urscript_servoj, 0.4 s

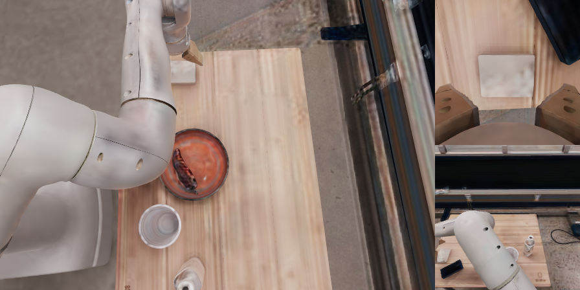R joints 37 60 57 59 -46 79 2, 516 414 66, 0 0 -100, -100 9 0, 134. Camera 589 -23 810, 3 23 -97, 99 -10 0
servoj([0.6524, 1.0539, 1.0008, 1.0319, -0.8068, 1.3852, 0.0300])
rq_move(1)

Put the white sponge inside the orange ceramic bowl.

servoj([0.6596, 1.0946, 0.9901, 1.0317, -0.8305, 1.3513, 0.0367])
